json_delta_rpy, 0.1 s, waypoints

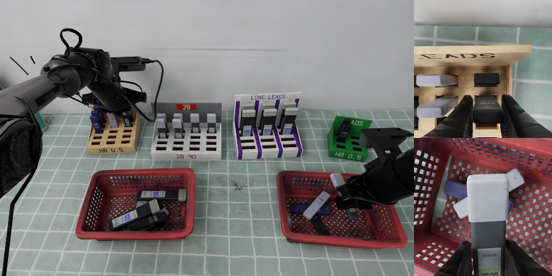R 279 -223 104, 20 27 -94, 25 -94 -22, 22. L 559 245 86, 44 2 -90, 3 -100 -1, 17. Camera 18 26 553, 68 1 -73, 0 -100 -2

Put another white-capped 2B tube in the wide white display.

{"right": {"position": {"x": 46.5, "y": 20.9, "z": 17.0}, "rotation": {"roll": -21.2, "pitch": -6.6, "yaw": 18.4}, "grip": 0.01}, "left": {"position": {"x": -0.5, "y": 0.1, "z": -13.2}, "rotation": {"roll": 0.2, "pitch": 0.1, "yaw": 0.0}, "grip": 0.00}}
